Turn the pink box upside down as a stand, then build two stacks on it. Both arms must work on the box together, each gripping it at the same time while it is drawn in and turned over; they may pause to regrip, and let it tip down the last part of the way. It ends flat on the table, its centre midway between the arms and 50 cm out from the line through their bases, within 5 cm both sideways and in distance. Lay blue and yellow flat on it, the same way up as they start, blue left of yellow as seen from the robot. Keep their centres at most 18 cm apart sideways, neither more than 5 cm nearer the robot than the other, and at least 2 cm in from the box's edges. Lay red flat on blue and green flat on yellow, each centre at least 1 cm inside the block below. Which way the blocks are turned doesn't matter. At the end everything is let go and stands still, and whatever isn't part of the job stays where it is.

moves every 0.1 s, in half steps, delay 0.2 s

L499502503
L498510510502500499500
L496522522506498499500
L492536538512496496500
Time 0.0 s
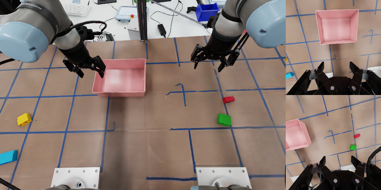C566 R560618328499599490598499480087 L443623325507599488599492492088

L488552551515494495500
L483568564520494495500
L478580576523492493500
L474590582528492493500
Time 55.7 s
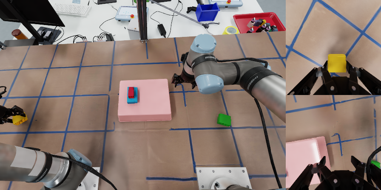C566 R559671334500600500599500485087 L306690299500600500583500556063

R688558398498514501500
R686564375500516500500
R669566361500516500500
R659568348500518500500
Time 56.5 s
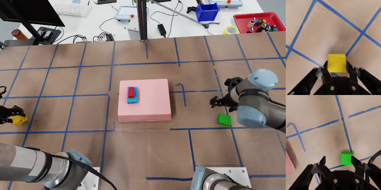C566 R603686304500600500596500472087 L306690299500600500583500556063

R525518461
R512510478
R505506488
R502504495
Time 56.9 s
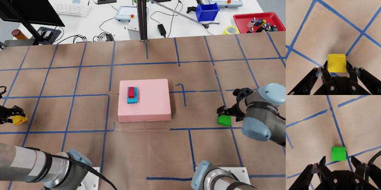C566 R609689297500600500595500469087 L306690299500600500583500556063

R501502497
hold
hold
hold
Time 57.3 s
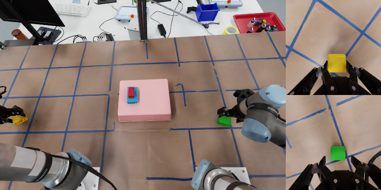C566 R609690296500600500595500468087 L306690299500600500583500556063

L504498507
L518494527500502500490
L540486558500506500490
L573478595500510500490
L610470633500514500490
L653462665500518500490
L697454690500520500490
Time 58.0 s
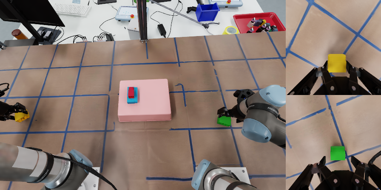C566 R609690296500600500595500468087 L311688307500600500584500553063

L664462652500518500490
L701456658500520500490
L741448663499522498490
L701458627497518499490
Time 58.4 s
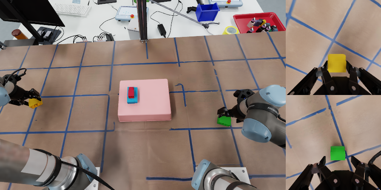C566 R609690296500600500595500468087 L331683327500600500588500547063

L751450633498520501490
L691462594498516501490
L747452599500518500490
L691464572500514500490
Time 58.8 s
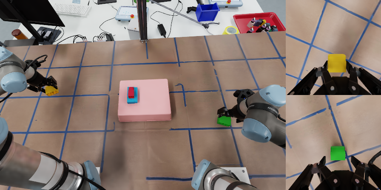C566 R609690296500600500595500468087 L358678344500600500592500539062

L757452574500518500490
L701462553500514500490
L769450548500520500490
L709460531500516500490
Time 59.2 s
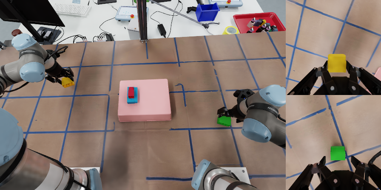C566 R609690296500600500595500468087 L385673354500600500594500533062

L773448521500520500490
L711460510500516500490
L773450494500518500490
L710462490500514500490
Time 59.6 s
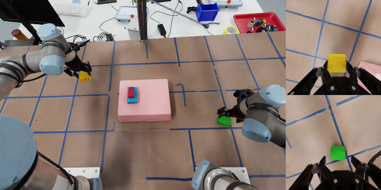C566 R609690296500600500595500468087 L413667358500600500597500526063

L765450469500518500490
L702462470500514500490
L750452445500518500490
L780444419500520500490
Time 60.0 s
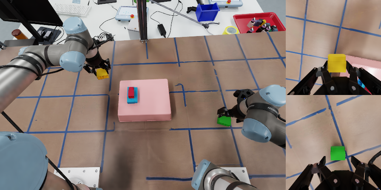C566 R609690296500600500595500468087 L442662356500600500598500519063

L730454428500516500490
L747450407500518500490
L743450391500518500490
L689460409500514500490
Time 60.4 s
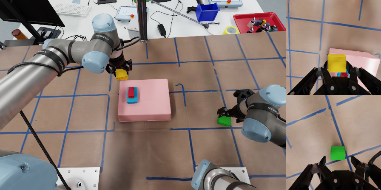C566 R609690296500600500595500468087 L472656349500600500599500512063

L687460399500514500490
L666462398500512500490
L648466403500512500490
L616474419500510500490
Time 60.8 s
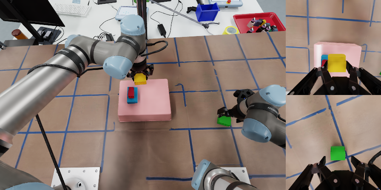C566 R609690296500600500595500468087 L496651337500600500600500506063

L579482444498506501490
L545490466
L525494483
L512498492
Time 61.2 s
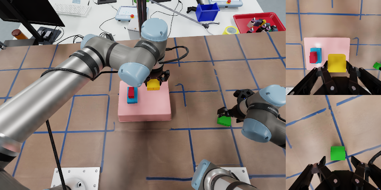C566 R609690296500600500595500468087 L509648328500600500600500502062

L506498495
L503500496
hold
hold
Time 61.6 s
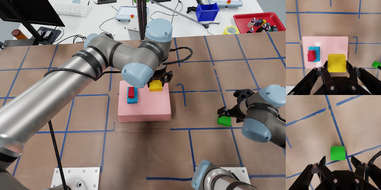C566 R609690296500600500595500468087 L510647327500600500600500502062

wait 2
R500504500 L500512500
R500508500 L500524500
R500514500 L500536500
R502516499 L500544500
R502518499 L500548500
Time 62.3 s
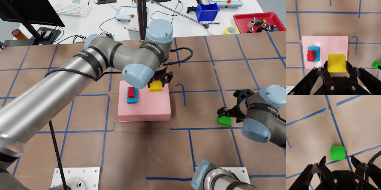C566 R609690296500600500595500468087 L511649327500600499600500502063

R502518499 L500550500
R502520499 L498550501
R500520500 L498552501
R500516500 L498542501
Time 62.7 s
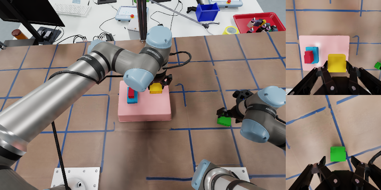C566 R609692296500600500595500468087 L511654327500600499600500502062

R500516500 L498542501
R500516500 L498542501
R501516502 L500544500
R501518502 L500548500
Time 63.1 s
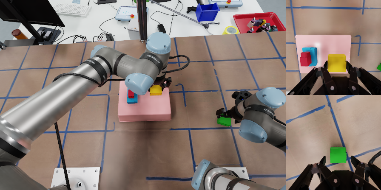C566 R609694296500600500595500468087 L511660327500600499600500502062

R501518502 L497550499
R500520500 L497550499
R500520500 L497550499
R502520499 L498550501
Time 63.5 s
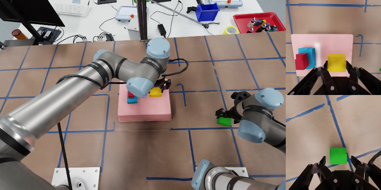C566 R609696296500600500595500468087 L511665327500600499600500502062

R502516499 L498542501
R500510500 L498534501
R500506500 L498526501
R500502500500500500460 L498520501
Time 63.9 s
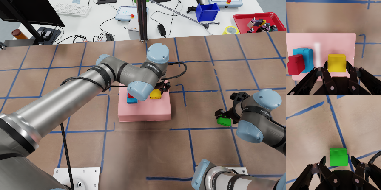C566 R609698296500600500595500468087 L511671327500600499600500502062

R500498500500500500460 L498516501
R500496500500500500460 L498512501502502499525
R500496500 L498510501502502499525
R500494500500500500460 L498506501500502500525
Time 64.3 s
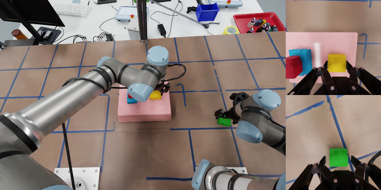C566 R609699296500600500595500468077 L511673327500600500600500502062

R501494502500500500460 L498504501500500500525
R501486502500500500460 L498490501500500500525
R501480502500500500460 L498478501500500500509
R501472502500500500460 L498466501
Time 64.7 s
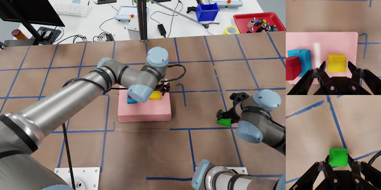C566 R609698296500600500595500468063 L511673326500600500600500501088

R501468502 L499454503
R501466502 L499448503
R501464502 L499446503
R501464502 L499446503
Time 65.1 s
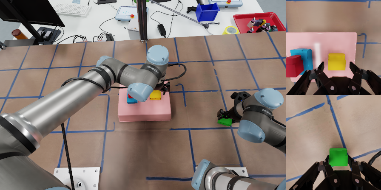C566 R609695296500600500595500468063 L511670326500600500600500501088

R501468502 L501452502
R503476501 L500464500
R503484501 L500474500
R501490502 L500484500
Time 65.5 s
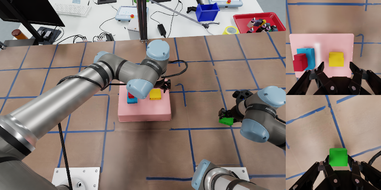C566 R609691296500600499595500468063 L511664326500600500600500501088

R501494502 L500490500
R502496504 L499492503
R501496502 L501494502
L501494502
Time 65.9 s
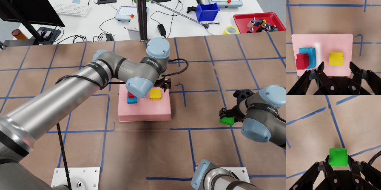C566 R609690296500600500595500468063 L511663326500600500600500501088

hold
hold
hold
hold
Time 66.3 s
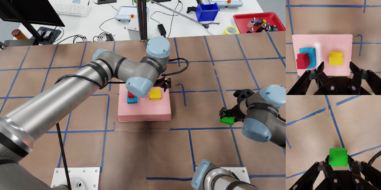C566 R609690296500600500595500468063 L511662327500600500600500501088

hold
L473494505500496500500
L406472518500486500500
L311442526500470500500
L212418520500454500500
L249428513500460500500
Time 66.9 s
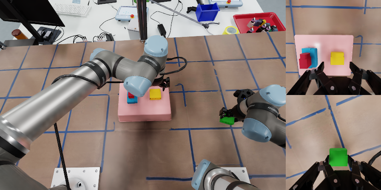C566 R609690296500600500595500468063 L505660328500600500600500505088

L202422487500452500500
L280446481498464501500
L246444454498456501500
L236450429498452501500
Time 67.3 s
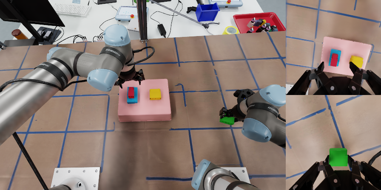C566 R609690296500600500595500468063 L471650330500600500597500523088

L289462436500462500500
L303470425500462500500
L349480433500470500500
L396488449500478500500
